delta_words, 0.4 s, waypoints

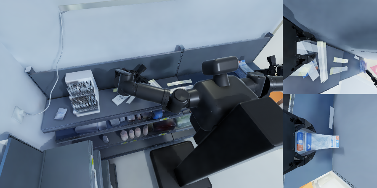R 1018 942 966, -20 72 66, 96 1 29, 76. L 61 996 891, 62 71 34, 48 0 -88, 48. Camera 1027, 0 80 60, 100 0 0

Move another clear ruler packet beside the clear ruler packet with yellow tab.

R right 0 tipaway 0 close 14 L right 2 down 16 away 1 tipaway 0 close 1
